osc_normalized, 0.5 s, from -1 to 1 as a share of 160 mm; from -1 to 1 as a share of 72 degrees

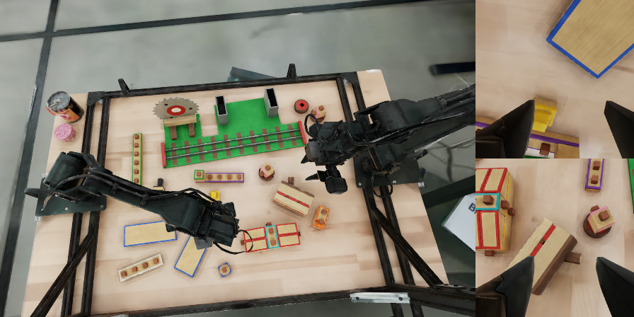R -39 -208 187, -9 51 -85, 100 7 -6, 44. L -110 83 69, 23 -5 -97, -11 99 -8, 53. Camera -261 -15 890, 36 -2 -93, -9 -100 -2

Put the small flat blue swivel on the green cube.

[0.000, 0.000, 0.000, 0.000, 0.000, 0.000, -0.14, -0.654, -0.138, 0.013, -0.069, 0.501, 0.166, -0.35]
